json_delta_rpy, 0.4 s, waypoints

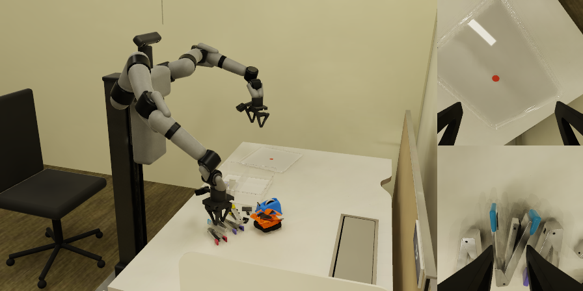R 434 -309 38, 1 2 -100, 44 90 2, 31. L 362 413 196, 0 0 -100, -71 70 0, 89. Camera 943 -1638 850, -34 88 -34, 93 36 0

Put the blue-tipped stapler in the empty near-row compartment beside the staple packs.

{"right": {"position": {"x": 1.5, "y": -2.4, "z": 74.1}, "rotation": {"roll": -0.4, "pitch": 0.3, "yaw": 0.2}, "grip": 0.24}, "left": {"position": {"x": 0.0, "y": 0.1, "z": 0.0}}}
